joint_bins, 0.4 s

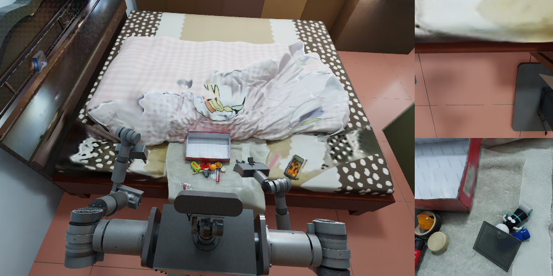R joints 108 -83 -100 -113 16 78 12, 493 -194 143, 75 27 -61, 18 -96 -20, 80. L joints -117 -87 104 -110 -13 133 -20, 460 423 124, 1 -2 -100, 0 -100 2, 80. Camera -112 5 1263, 56 2 -83, 6 -100 2

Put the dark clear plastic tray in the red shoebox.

138 120 125 141 113 143 139 255 128 128 128 128 128 128 128 255
